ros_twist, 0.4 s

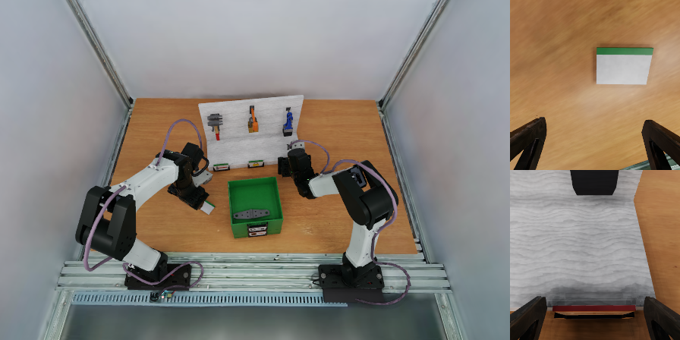R 425 -138 43, 82 10 -57, 11 -99 -1, 75. L 234 219 72, 0 1 -100, -54 -84 0, 76. Camera -156 5 951, 50 0 -86, 0 -100 1

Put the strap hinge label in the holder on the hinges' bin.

right_twist: {linear: {x: -0.001, y: 0.001, z: 0.000}, angular: {x: 0.00, y: 0.00, z: 0.01}}
right_gripper: {position: 0.076}
left_twist: {linear: {x: 0.000, y: 0.000, z: 0.000}, angular: {x: 0.00, y: 0.00, z: 0.00}}
left_gripper: {position: 0.076}
